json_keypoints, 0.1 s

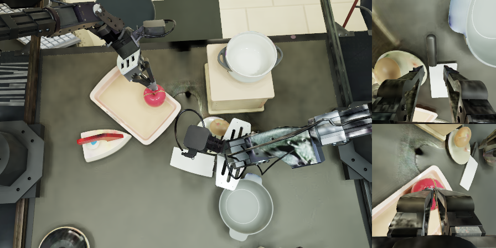R -164 -84 73, 45 52 -73, 79 14 59, 0. L 26 74 45, -9 -20 -98, 94 -33 -2, 28. Camera 137 -13 774, -27 1 -96, 6 100 -1
{"right": {"points": [-218.5, -146.2, 160.1, -172.2, -85.5, 67.0, -156.3, -82.7, 78.8]}, "left": {"points": [37.0, 97.5, 162.2, 48.8, 65.8, 44.7, 3.9, 81.4, 45.5]}}

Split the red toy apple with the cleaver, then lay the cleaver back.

{"right": {"points": [-218.5, -146.2, 160.2, -172.2, -85.3, 67.2, -156.3, -82.6, 79.0]}, "left": {"points": [34.7, 99.8, 151.2, 47.3, 69.6, 33.3, 1.7, 85.8, 34.2]}}
